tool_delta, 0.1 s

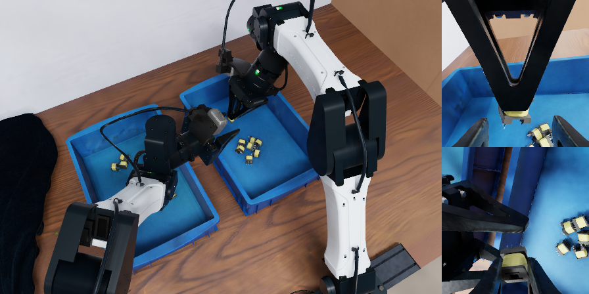R 28 661 504, -46 87 -16, 66 46 59, 15. L 12 690 492, 78 15 61, 59 17 -79, 46. Camera 834, 0 85 53, 100 0 0

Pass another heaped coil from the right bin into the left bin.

R500500500500500500493 L506497505501501499501
